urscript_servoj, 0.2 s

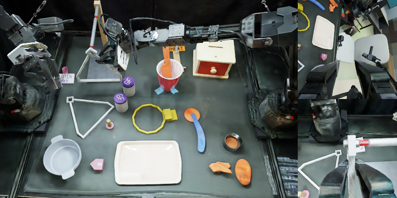R joints -13 25 -6 61 13 -67, 104 181 204, 0 90 -43, 100 1 1, 9. L joints 17 -51 40 -49 69 -1, -91 241 322, -56 -63 -54, -66 -6 75, 30. Camera -427 -3 812, 52 1 -85, 3 -100 0
servoj([-0.2331, 0.4358, -0.1093, 1.0684, 0.2260, -1.1677]) # right
rq_move(220) # right
servoj([0.2911, -0.8930, 0.6951, -0.8582, 1.2029, -0.0159]) # left
rq_move(134) # left

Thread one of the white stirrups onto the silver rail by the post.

servoj([-0.2315, 0.4402, -0.1148, 1.0745, 0.2368, -1.1766]) # right
rq_move(255) # right
rq_move(139) # left
